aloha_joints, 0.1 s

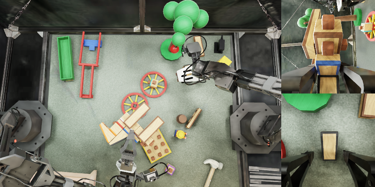R joints -36 7 38 -14 38 52, 219 -206 26, 18 5 -98, 25 -97 -1, 57. L joints -32 37 3 80 104 -35, -20 29 187, 97 -24 0, 2 8 -100, 31. Camera 14 -3 861, 15 1 -99, 1 -100 0
[-0.552, 0.646, 0.051, 1.401, 1.822, -0.604, 0.53, -0.629, 0.117, 0.657, -0.249, 0.661, 0.911, 0.98]

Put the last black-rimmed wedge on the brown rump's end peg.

[-0.552, 0.646, 0.051, 1.401, 1.822, -0.604, 0.00, -0.630, 0.134, 0.679, -0.257, 0.639, 0.919, 1.00]
